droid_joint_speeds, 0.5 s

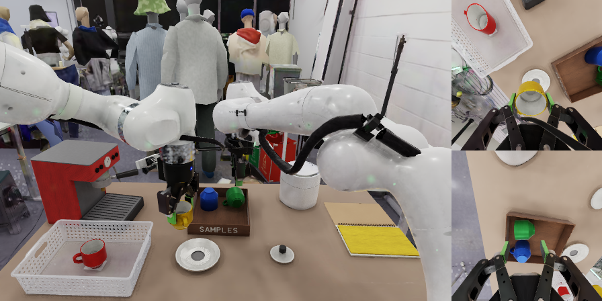R joints 25 39 4 -66 -2 105 112, 657 -67 117, 0 0 -100, -99 -15 0, 71. L joints -62 -8 22 -125 5 118 -103, 394 91 157, 0 1 -100, 88 -48 0, 67. Camera -240 -25 624, 92 0 -40, 1 -100 1

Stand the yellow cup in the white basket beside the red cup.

[0.00, 0.01, 0.00, -0.04, 0.00, 0.05, 0.00, 0.14, 0.13, -0.27, 0.04, -0.26, 0.12, 0.02, 0.09, 0.68]
